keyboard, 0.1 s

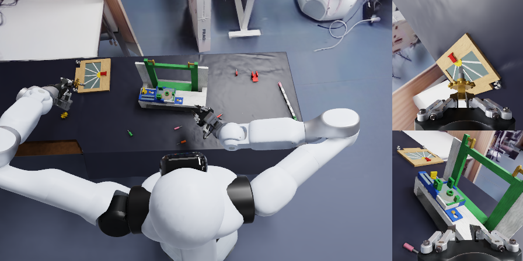R -24 993 467, -50 54 68, 65 -29 70, 25. L -608 971 599, -4 70 71, -53 59 -61, 13. Camera 1167, -1 94 34, 100 1 0

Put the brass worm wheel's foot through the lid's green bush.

L> d16 r4 s1 e2 j1 x13
